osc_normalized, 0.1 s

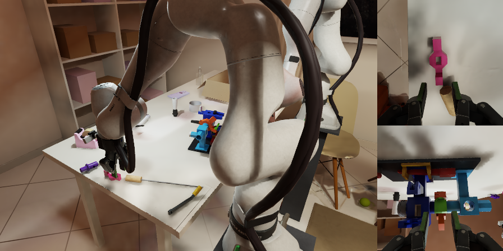R 286 32 128, 78 20 -59, -25 97 -1, 34. L 524 480 50, 0 0 -100, 14 -99 0, 38. Camera -104 936 642, 49 -73 -48, -83 -55 -1

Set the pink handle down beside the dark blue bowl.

[0.000, 0.000, 0.000, 0.000, 0.000, 0.000, 0.23, -0.001, 0.000, -0.024, 0.000, 0.000, 0.000, 0.11]
